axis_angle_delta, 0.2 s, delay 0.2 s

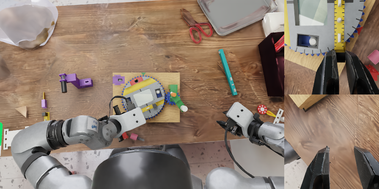R 175 -255 93, 40 44 -80, 76 -65 3, 31. L 195 48 90, 37 -38 -85, -91 -35 -24, 12. Camera 106 9 737, 24 -1 -97, -5 -100 0

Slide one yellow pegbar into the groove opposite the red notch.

right position: 0.0 0.0 0.0; rotation: -0.61 0.66 -0.43 0.1; gripper: 3.2
left position: 0.3 -0.9 0.2; rotation: -0.92 -0.35 -0.17 0.4; gripper: 0.0
